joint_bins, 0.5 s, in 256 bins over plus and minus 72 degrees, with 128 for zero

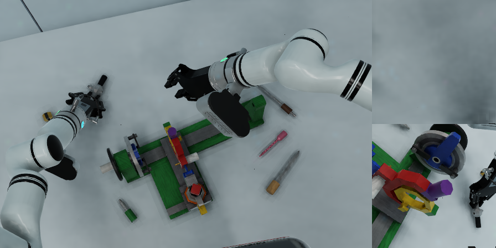R joints 50 93 -123 -74 -107 -49 84, 433 -17 176, 28 54 -80, 65 51 57, 25. L joints -46 -109 116 27 -74 -22 -132, 517 169 19, 55 -25 -80, 61 77 18, 13. Camera 112 49 1063, 26 -7 -96, -26 -97 0

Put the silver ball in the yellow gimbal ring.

124 127 132 128 138 124 130 100 138 140 139 161 157 121 87 0
